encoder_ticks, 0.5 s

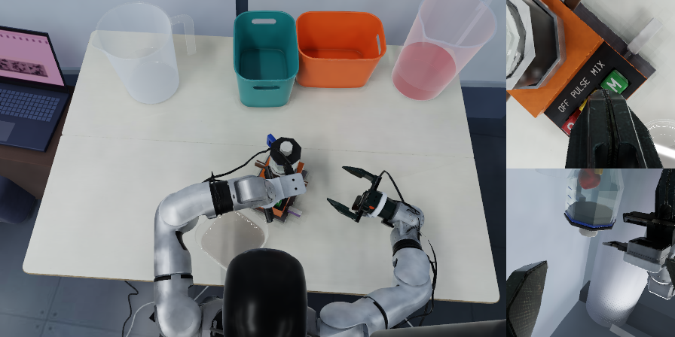R joints -52 -66 76 41 -75 46 -79, 324 -174 162, 41 91 9, -89 42 -17, 80. L joints -101 28 -72 7 -82 72 3, 310 -32 105, 30 -29 -91, -93 -30 -21, 0. Camera -16 21 990, 41 1 -91, 5 -100 1
1452,1298,2912,2518,1199,2574,1144,80,894,2370,1233,2130,1113,2863,2080,0

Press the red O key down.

1452,1298,2912,2518,1199,2574,1144,81,902,2426,1214,2092,1155,2839,2025,0
